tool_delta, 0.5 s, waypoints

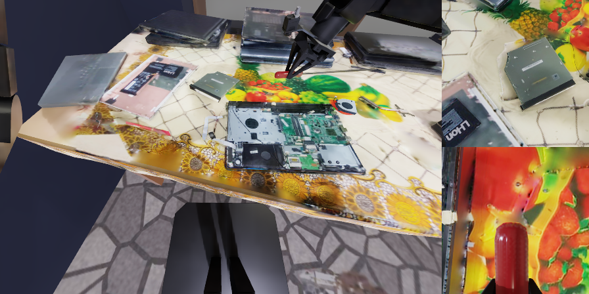R 213 215 387, -33 94 0, -9 -3 100, 18. L -189 49 399, 67 65 37, 49 -1 -87, 99. Base. Camera 295, 0 87 50, 100 0 0

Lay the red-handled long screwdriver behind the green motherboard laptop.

R489498537501501500486 L500500500500500500500 B500500500
